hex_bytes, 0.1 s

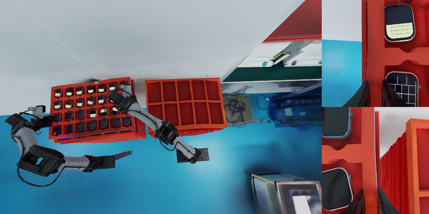R -204 965 283, -6 87 49, 99 0 12, 18. L -705 967 153, -6 87 49, 99 -1 12, 18. Camera 1063, 0 97 22, 100 0 0

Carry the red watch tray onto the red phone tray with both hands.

7D08138327F17FB7F9F7B7CC80B8307F67F97F4F6C
